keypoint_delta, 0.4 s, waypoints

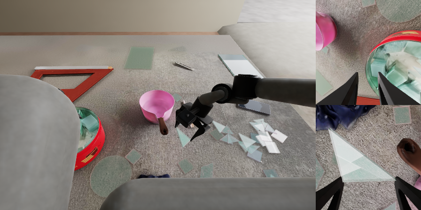R 98 466 320, -40 88 -24, -69 -12 71, 69. L -254 375 302, 33 90 30, -69 44 -58, 26. Base. Camera 603, 0 72 70, 100 0 0

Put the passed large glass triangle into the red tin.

R496464513425459482470468504 L594458506523498491536488480 B500500500
